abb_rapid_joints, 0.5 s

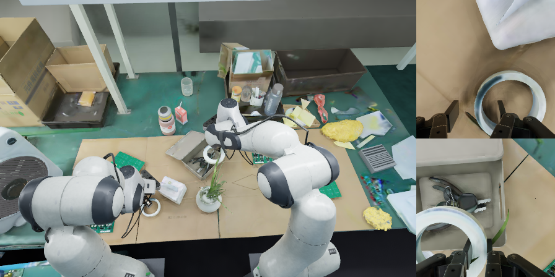R joints 10 20 8 -116 -1 136 -23, 571 -109 141, 1 4 -100, 66 -75 -2, 22. L joints -14 7 9 -166 -4 173 44, 342 291 21, 0 0 -100, -70 -72 0, 55. Camera -84 -9 1210, 56 -3 -83, -5 -100 0
T_ROB_R: MoveAbsJ [9.7,20.0,8.5,-116.0,-1.0,136.3,-23.2], vmax, fine, tool0;
T_ROB_R: g_MoveTo 21.8;
T_ROB_L: MoveAbsJ [-13.5,7.4,9.4,-165.7,-4.5,172.5,44.2], vmax, fine, tool0;
T_ROB_L: g_MoveTo 55.3;

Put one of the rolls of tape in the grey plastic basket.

T_ROB_R: MoveAbsJ [14.8,32.9,7.5,-106.3,-6.3,137.9,-19.4], vmax, fine, tool0;
T_ROB_R: g_MoveTo 0.3;
T_ROB_L: g_MoveTo 55.7;
